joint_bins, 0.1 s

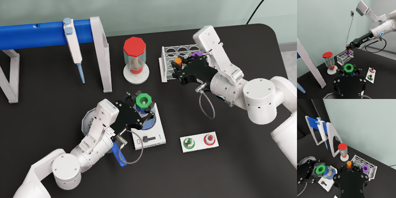R joints 50 46 -53 -87 59 33 7, 616 -146 196, 70 53 -49, 60 -80 -2, 17. L joints -51 35 82 -88 -56 -6 8, 535 -44 161, 66 -73 -17, -74 -67 -1, 39. Camera 179 -19 1007, 39 -4 -92, -11 -99 0

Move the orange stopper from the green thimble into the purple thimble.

132 124 126 147 122 120 137 0 128 128 128 128 128 128 128 99
